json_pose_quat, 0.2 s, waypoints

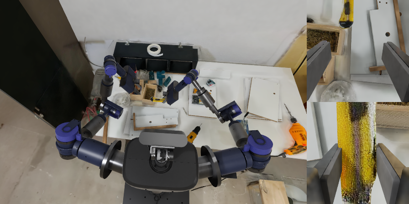R 488 -16 151, 1 45 -89, 100 -3 0, 28. L 457 164 326, 0 -45 -89, -100 0 0, 50. Camera -189 19 1314, 49 3 -87, 7 -100 0
{"right": {"position": [0.488, -0.016, 0.151], "rotation": [0.162, -0.698, -0.679, -0.163], "gripper": 0.028}, "left": {"position": [0.457, 0.164, 0.326], "rotation": [0.163, 0.689, -0.687, 0.164], "gripper": 0.050}}

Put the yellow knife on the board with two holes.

{"right": {"position": [0.553, -0.059, 0.130], "rotation": [0.160, -0.735, -0.637, -0.167], "gripper": 0.015}, "left": {"position": [0.455, 0.160, 0.323], "rotation": [0.164, 0.690, -0.686, 0.162]}}
